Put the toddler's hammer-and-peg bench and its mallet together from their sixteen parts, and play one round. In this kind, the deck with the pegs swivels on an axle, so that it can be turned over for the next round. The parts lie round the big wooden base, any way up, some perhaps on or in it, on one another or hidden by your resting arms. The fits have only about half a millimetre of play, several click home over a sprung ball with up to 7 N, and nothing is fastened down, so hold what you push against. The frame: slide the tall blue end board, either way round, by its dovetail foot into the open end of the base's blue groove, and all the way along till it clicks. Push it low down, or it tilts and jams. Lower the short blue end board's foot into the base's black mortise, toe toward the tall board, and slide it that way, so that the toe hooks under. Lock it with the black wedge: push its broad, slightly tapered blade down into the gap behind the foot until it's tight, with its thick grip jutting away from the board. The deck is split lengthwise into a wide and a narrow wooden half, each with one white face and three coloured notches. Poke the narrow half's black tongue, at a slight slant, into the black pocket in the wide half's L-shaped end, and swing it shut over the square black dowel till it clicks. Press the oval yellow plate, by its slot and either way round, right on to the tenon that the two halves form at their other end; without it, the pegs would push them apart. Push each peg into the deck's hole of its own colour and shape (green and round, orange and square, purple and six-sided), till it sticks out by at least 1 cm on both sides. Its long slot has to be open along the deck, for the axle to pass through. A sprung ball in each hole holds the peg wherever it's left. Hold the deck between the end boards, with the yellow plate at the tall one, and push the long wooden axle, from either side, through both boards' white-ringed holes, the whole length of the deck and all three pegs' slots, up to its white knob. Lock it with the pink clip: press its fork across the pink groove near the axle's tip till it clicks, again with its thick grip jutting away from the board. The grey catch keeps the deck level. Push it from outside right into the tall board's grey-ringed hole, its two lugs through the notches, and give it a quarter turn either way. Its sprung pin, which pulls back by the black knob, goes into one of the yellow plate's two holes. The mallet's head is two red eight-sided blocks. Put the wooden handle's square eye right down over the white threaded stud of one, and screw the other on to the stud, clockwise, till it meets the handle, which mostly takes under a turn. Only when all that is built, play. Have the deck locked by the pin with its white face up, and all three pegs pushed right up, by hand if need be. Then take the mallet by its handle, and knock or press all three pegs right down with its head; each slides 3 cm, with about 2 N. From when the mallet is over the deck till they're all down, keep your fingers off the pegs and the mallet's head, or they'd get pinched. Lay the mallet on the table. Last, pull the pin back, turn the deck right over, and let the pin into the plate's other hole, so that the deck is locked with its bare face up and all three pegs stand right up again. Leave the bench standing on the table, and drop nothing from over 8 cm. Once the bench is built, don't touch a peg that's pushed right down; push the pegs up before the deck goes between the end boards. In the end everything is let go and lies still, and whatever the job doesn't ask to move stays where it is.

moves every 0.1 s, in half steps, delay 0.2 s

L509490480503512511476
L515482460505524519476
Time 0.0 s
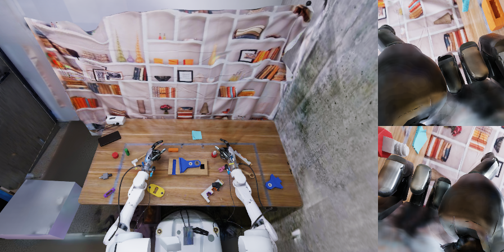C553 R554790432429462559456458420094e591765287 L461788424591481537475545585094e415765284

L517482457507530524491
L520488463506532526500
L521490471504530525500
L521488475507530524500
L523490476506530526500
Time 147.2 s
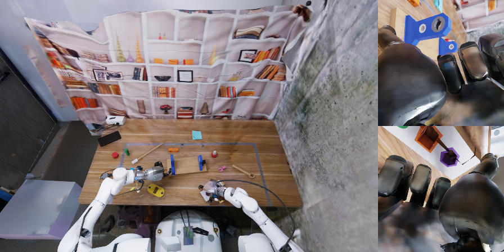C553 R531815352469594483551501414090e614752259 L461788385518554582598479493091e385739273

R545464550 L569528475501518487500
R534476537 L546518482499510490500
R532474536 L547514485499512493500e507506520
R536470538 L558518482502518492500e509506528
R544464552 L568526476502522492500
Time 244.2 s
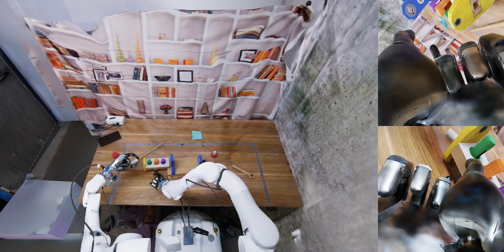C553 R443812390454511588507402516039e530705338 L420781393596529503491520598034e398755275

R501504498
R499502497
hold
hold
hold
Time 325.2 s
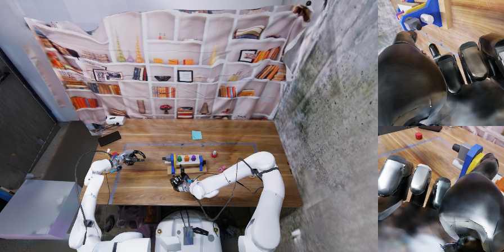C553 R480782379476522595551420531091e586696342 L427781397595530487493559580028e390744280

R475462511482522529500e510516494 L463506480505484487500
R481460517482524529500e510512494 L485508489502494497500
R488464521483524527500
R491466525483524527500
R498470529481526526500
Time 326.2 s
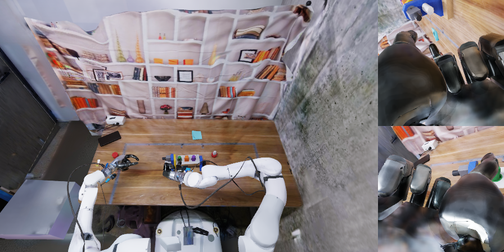C553 R476768387501548588590463520091e593704339 L420781393598521499489556582028e390747270

R530488537481528522500
R531490538481528522500
R537496537479530521500
R540498539479530521500
R545502539480530519500
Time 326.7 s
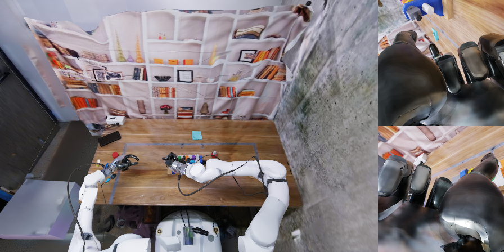C553 R484765395511564576598482502091e597707336 L420781393598521499489556582028e390747270

R550508537480530519500
R552512534480530519500
R557516534479530518500
R559520530480530516500
R563520531480530516500
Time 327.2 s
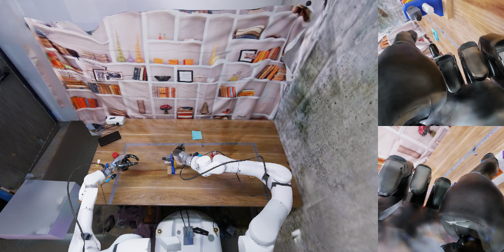C553 R496768403516579559598496478091e603709332 L420781393598521499489556582028e390747270

R567526524480530516500
R569528525480532516500
R568534517478530515500
R569534516479530513500e522498480
R547522510488520509500
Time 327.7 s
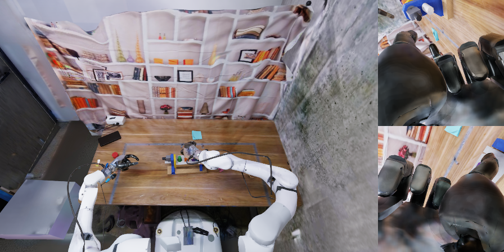C553 R511774408518591538589502454091e608711327 L420781393598521499489556582028e390747270

R546522507489518508500
R554530502482522511500
R547526506486518508500
R546526503488518509500
R545528498485520510500
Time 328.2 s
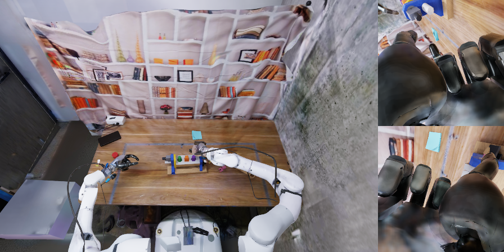C553 R525781410515596522578502437091e613711322 L420781393598521499489556582028e390747270

R553530500486520508500
R529516502493512505500
R522514501495510504500
R520514497493510505500
R525516496493510505500
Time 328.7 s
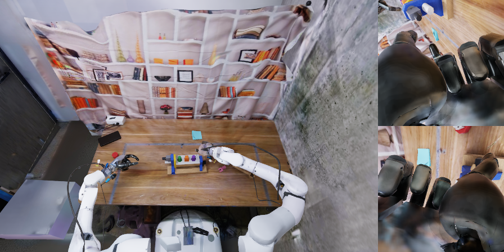C553 R532785410512598513570501429091e615712319 L420781393598521499489556582028e390747270

R522512498495508504500
R515510497496506503500
R513510498496506503500
R513508498496506503500
R514508499496506503500
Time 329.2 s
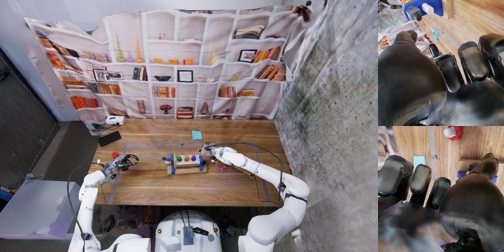C553 R537788409510599508566499425091e617712318 L420781393598521499489556582028e390747270

R514508499496506503500
R509506500
R502502501
R500500500
hold
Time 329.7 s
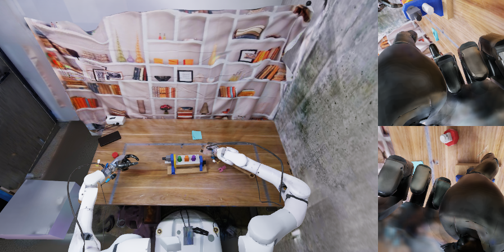C553 R540790409509599505563498422091e618712316 L420781393598521499489556582028e390747270

R523516492493510505500
R547532485483520509500
R554534489486520508500
R554532489486520508500
R555536480483522509500
R553532484487520507500
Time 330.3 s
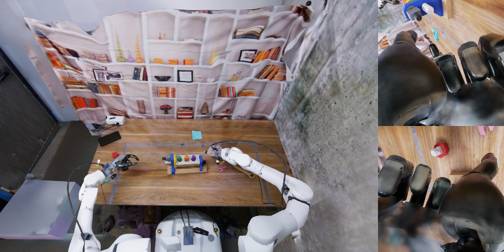C553 R548795405503600494553493415091e620712313 L420781393598521499489556582028e390747270

R547534481486520508500
R545536477485520510500
R547534478487520507500
R530522487494512503500
R518520487494510503500
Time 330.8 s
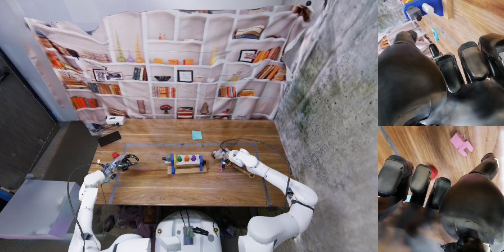C553 R560804400493598482537485408091e622713308 L420781393598521499489556582028e390747270

R513522484493510505500
R516522484494510503500
R514520487495508504500
R510516490495506504500
R510514490496506503500
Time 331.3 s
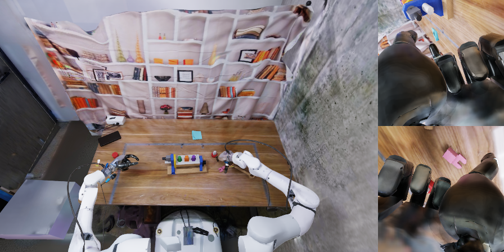C553 R563807397489597478532482407091e623713306 L420781393598521499489556582028e390747270

R509514491496506503500
R508514490496504503500
R508514490495504502500
R506508494
R502506497
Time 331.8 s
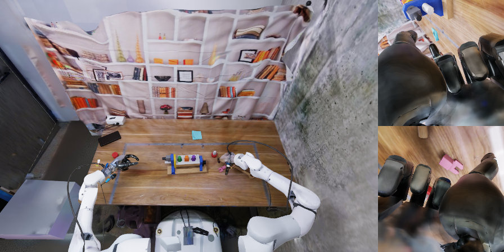C553 R565810395485596475528480406091e624714305 L420781393598521499489556582028e390747270

R499502497
R499502497
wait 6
R498516499
R500532500
R501540498
R501540498
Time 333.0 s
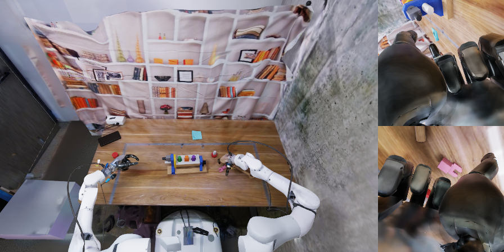C553 R566813395485596475528479406091e623715306 L420781393598521499489556582028e390747270

R498534499
R500530500
R500522500
R500518500
R499510497
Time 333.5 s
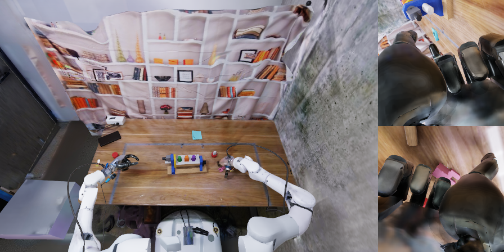C553 R566821395485596474527479406091e622717307 L420781393598521499489556582028e390747270

R498504495
R496500486
R497500477
R499500472
R502500471
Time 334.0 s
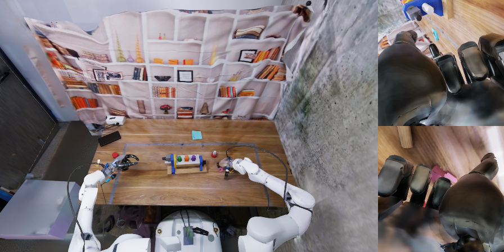C553 R565822392485595474527479406091e623718306 L420781393598521499489556582028e390747270

R507502472
R511500472
R515500474
R516500475
R522500478
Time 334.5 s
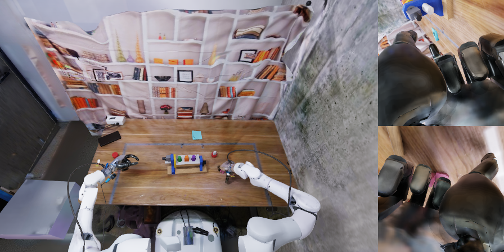C553 R567822385485595474528479406091e625716301 L420781393598521499489556582028e390747270

R524500481
R527500485
R526500487
R528500491
R531500494
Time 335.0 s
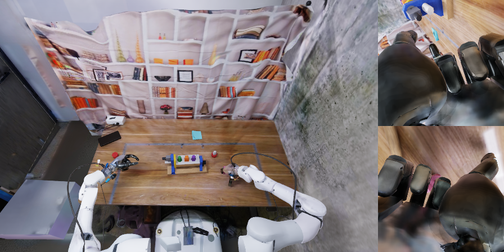C553 R572822381485595474527479406091e628714296 L420781393598521499489556582028e390747270

R532500500
R535500503
R535500508
R539500513
R540500518
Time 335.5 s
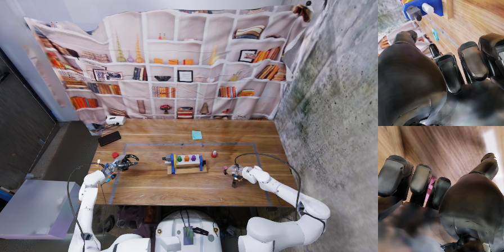C553 R577822380485595474529479407092e629712294 L420781393598521499489556582028e390747270

R540500522
R538500526
R535500528
R529500523504504497500
R521500516504504497500
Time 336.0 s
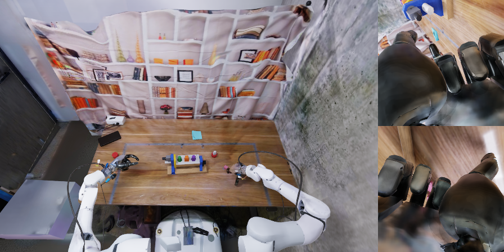C553 R583822383484595473529479407092e629712294 L420781393598521499489556582028e390747270

R508490502
R499478493
R497460494
R497444501
R485452526507508495500
